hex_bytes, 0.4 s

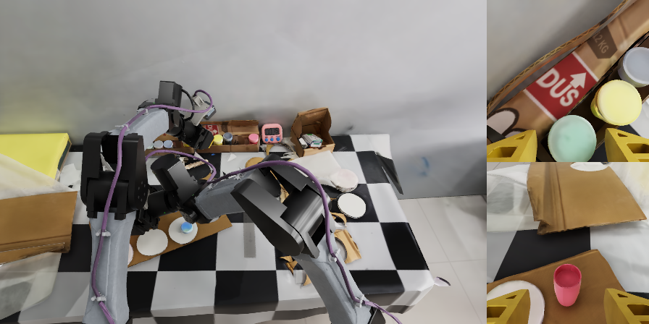R -286 639 387, -93 35 -9, -9 2 100, 43. L -120 666 683, 44 76 48, 75 -2 -66, 41. Camera 723, 0 75 66, 100 0 0

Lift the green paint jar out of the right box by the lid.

8037F97EE80A7FA8088747FD8048018008008008DA
